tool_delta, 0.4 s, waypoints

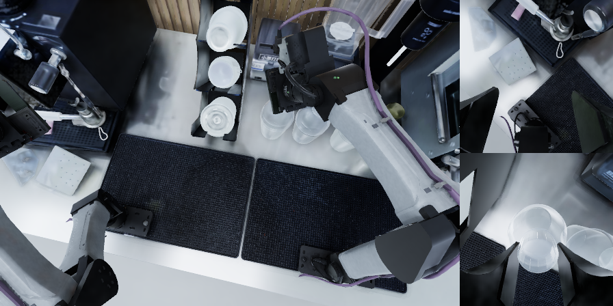R 134 555 328, -16 82 55, 96 -1 29, 43. L -415 442 191, -40 69 60, 83 0 55, 87. Camera 740, 0 95 32, 100 0 0

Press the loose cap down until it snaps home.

R500500500500500500525 L500500500500500500501
